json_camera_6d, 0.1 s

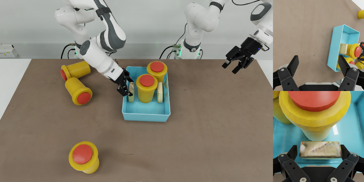R -24 -11 974, 58 50 64, -5 81 -59, 87. L 441 -99 852, -51 73 46, -81 -23 -53, 88. Camera 868, 1 -59 -81
{"right": {"position": [-0.024, -0.011, 0.974], "rotation": [0.816, -0.310, -0.488, -0.046, 0.806, -0.590], "gripper": 0.087}, "left": {"position": [0.441, -0.099, 0.852], "rotation": [0.281, 0.641, -0.714, -0.815, -0.234, -0.531], "gripper": 0.088}}

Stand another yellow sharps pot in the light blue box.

{"right": {"position": [-0.028, -0.018, 0.973], "rotation": [0.820, -0.308, -0.482, -0.042, 0.808, -0.588], "gripper": 0.088}, "left": {"position": [0.441, -0.099, 0.852], "rotation": [0.281, 0.641, -0.714, -0.814, -0.235, -0.531], "gripper": 0.088}}
